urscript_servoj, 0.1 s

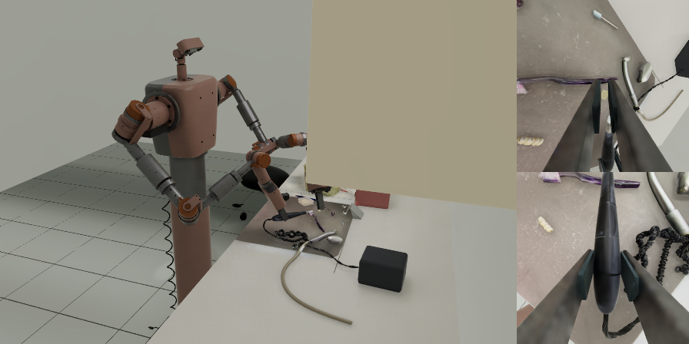R joints 142 -79 -137 -92 40 93 16, 475 -92 70, 36 27 -89, 61 -80 0, 28. L joints -126 -101 135 -76 -21 80 -87, 600 22 80, 29 -38 -88, 53 -70 48, 7. Camera 941 -1680 859, -32 88 -34, 94 34 0
servoj([2.4816, -1.3777, -2.3897, -1.6052, 0.7025, 1.6189, 0.2738]) # right
rq_move(165) # right
servoj([-2.2067, -1.7558, 2.3647, -1.3299, -0.3654, 1.3959, -1.5215]) # left
rq_move(231) # left

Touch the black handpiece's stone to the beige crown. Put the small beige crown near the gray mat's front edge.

servoj([2.4774, -1.3686, -2.3856, -1.6185, 0.7103, 1.6231, 0.2709]) # right
rq_move(255) # right
rq_move(255) # left
